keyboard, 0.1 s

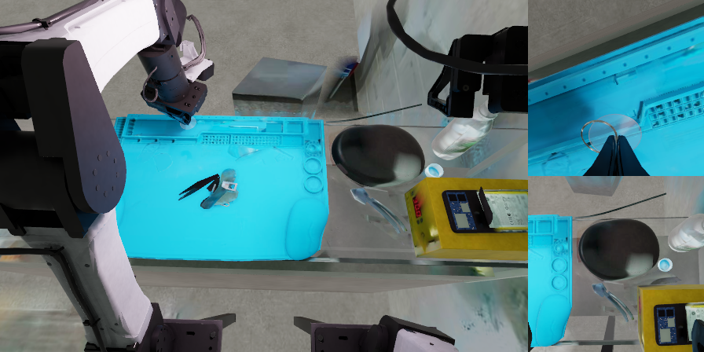R 235 247 205, 0 89 46, 100 2 -4, 98. L -161 491 352, -1 100 3, 93 2 -37, 3. Camera 550, 0 91 41, 100 0 0

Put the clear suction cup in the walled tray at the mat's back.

L> f4 w1 q1 x3
